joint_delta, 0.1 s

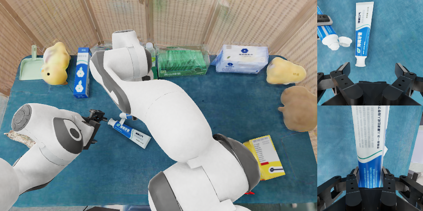R joints 31 56 1 -63 11 85 60, 499 123 99, -56 -11 -82, -79 -23 57, 39. L joints -6 -3 7 -158 -47 158 112, 407 246 111, 16 -28 -94, -91 33 -26, 85. Camera 256 1 866, 35 3 -94, 12 -99 1

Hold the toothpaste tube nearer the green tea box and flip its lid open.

R500485500471496536472462 L501498500499503499497500
